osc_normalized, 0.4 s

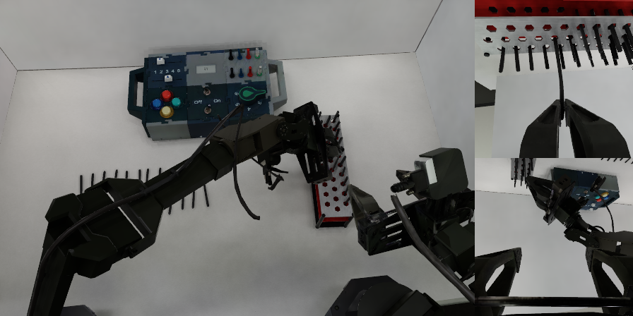R 168 -247 385, 79 22 -57, -23 97 6, 71. L 320 -257 193, 9 -68 -73, 99 1 11, 3. Camera -31 -39 931, 43 -2 -90, -9 -100 -2

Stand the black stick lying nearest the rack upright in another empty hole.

[0.000, 0.000, 0.000, 0.000, 0.000, 0.000, -1.00, 0.002, 0.000, 0.000, 0.000, 0.000, 0.000, 1.00]
